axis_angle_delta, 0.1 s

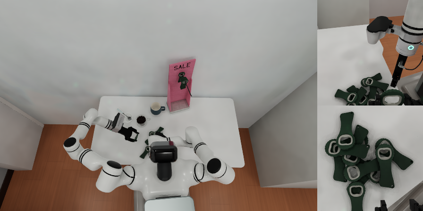R 178 45 89, 4 -1 -100, -64 -77 -2, 47. L 272 172 234, -18 -72 -67, -97 25 -1, 45. Camera -107 21 1411, 46 0 -89, -3 -100 -1

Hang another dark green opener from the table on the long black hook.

right position: 0.2 -0.3 -0.2; rotation: -0.78 -0.23 -0.58 0.4; gripper: 4.8
left position: 0.0 0.0 0.0; rotation: 0.01 0.41 0.91 0.1; gripper: 0.0
